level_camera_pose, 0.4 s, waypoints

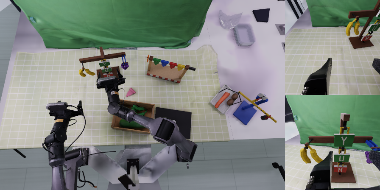R -133 838 389, -23 20 95, 97 0 24, 87. L -320 853 221, -3 57 82, 100 1 3, 96. Camera 1045, 5 95 30, 100 -6 0
R467710347477520595597500524087 L420713305497557582600501503096

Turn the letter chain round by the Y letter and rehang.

R463708347478518596597502523087 L420713305497557582600501503097
